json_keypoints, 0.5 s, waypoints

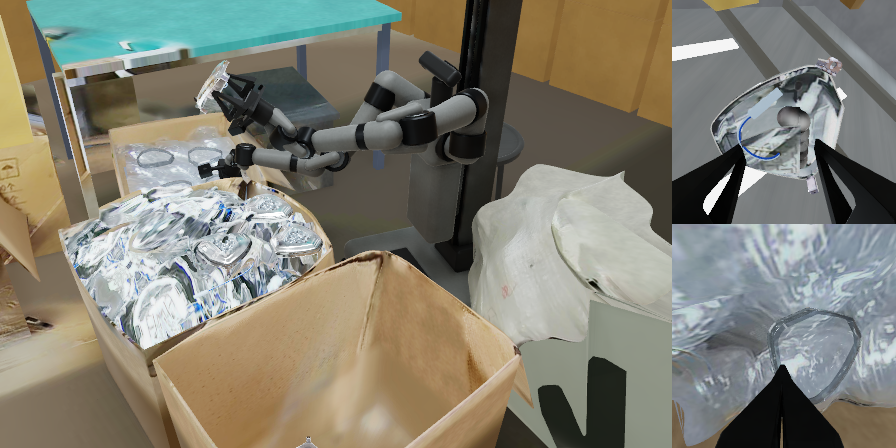R 543 -439 351, 22 -38 -90, -2 -92 38, 0. L 595 23 906, 75 -31 58, 53 80 -26, 67. Camera 838 1499 1514, -28 -78 -56, -94 34 0
{"right": {"points": [516.3, -393.4, 459.0, 542.7, -429.4, 347.1, 542.4, -447.9, 354.8]}, "left": {"points": [504.8, 60.4, 836.7, 618.4, 58.0, 895.0, 571.7, -12.0, 917.8]}}

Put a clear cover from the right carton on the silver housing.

{"right": {"points": [514.9, -409.5, 452.4, 539.8, -445.2, 340.2, 539.5, -463.7, 347.8]}, "left": {"points": [504.5, 61.9, 838.6, 607.1, 43.0, 902.2, 582.1, 5.5, 914.3]}}
